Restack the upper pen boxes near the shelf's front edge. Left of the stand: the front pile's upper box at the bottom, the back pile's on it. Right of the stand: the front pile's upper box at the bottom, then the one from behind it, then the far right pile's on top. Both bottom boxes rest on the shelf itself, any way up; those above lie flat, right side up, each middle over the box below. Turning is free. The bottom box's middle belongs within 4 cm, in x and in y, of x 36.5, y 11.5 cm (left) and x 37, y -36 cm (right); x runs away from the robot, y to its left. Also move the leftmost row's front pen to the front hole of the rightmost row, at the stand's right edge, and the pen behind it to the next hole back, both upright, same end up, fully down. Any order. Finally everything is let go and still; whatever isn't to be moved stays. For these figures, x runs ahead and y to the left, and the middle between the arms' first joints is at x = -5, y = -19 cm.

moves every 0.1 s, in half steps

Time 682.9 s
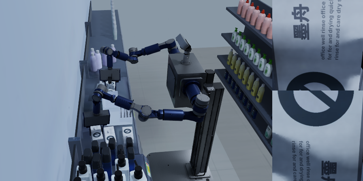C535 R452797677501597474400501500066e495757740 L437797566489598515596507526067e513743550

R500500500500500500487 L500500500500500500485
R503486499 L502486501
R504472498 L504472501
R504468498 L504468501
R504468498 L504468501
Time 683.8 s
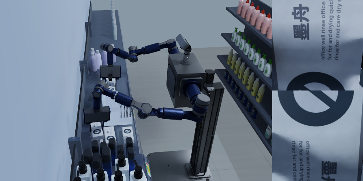C535 R453790677500597474400500500066e495753739 L438790565488598515596507526067e513739549

hold
hold
R515496503 L526496498500502500490
R530494506500498500490 L551492496500506500490
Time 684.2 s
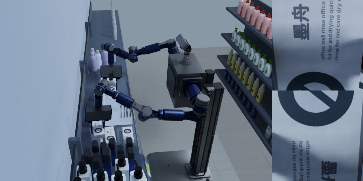C535 R455789677500597474400500499066e495755740 L442789566488598515597508524067e514743545

R551498511500492500490 L580492489501508498490
R567502512500490500490 L601492491501508498490
R573512514500490500490 L608500491498510499490
R575520515500492500490 L608506491500510500490
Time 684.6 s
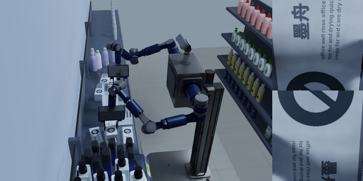C535 R470790679502597474400500493066e497762744 L463787565490598515598507518067e520756530

R551536511 L608508491500510500490
R527552506500496500490 L608506491500512500490
R512552503 L585522496500510500490
R503548499 L564538495
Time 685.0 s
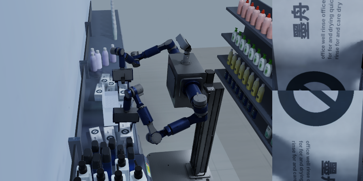C535 R476800680503597474400500490066e500770747 L484791564491598516599507510067e526767523

R500534500 L534538497
R502522501 L508534498
R500512500 L500518500
hold
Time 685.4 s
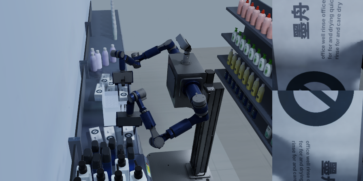C535 R476805680503597474400501490066e501773748 L487797564492598516599506510067e529772521

hold
hold
R500500500500500500515 L498498499500502500514
R500500500500500500515 L498500499500502500513
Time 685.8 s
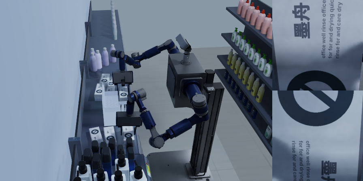C535 R476805680503597474400501490077e501773748 L487797564492598516599506510078e529772521

R500500500500500500505
hold
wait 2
R501478506 L502472497
R499454512 L506444492
